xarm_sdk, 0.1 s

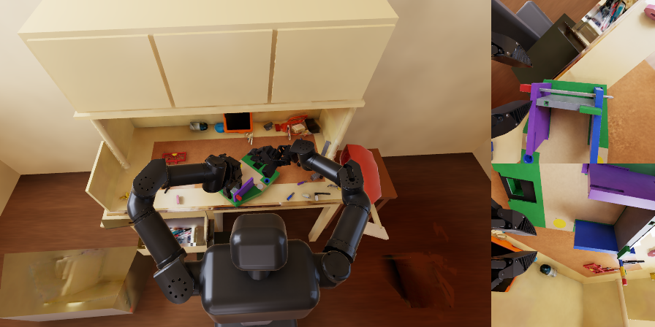R 625 -21 134, 43 70 -57, 30 48 82, 25. L 416 77 139, -3 -5 -100, 75 -66 1, 52. Camera -165 36 1249, 55 -2 -83, -5 -100 -1
right.set_servo_cartesian([625.0, -21.0, 133.8, 124.8, -0.1, 148.0])
right.set_gripper_position(223)
left.set_servo_cartesian([416.2, 76.7, 138.6, 179.7, 3.3, 49.0])
left.set_gripper_position(472)

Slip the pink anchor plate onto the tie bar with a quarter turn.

right.set_servo_cartesian([625.0, -21.0, 133.8, 124.9, -0.1, 148.0])
right.set_gripper_position(219)
left.set_servo_cartesian([425.3, 138.9, 134.1, 179.8, 2.4, 59.5])
left.set_gripper_position(665)
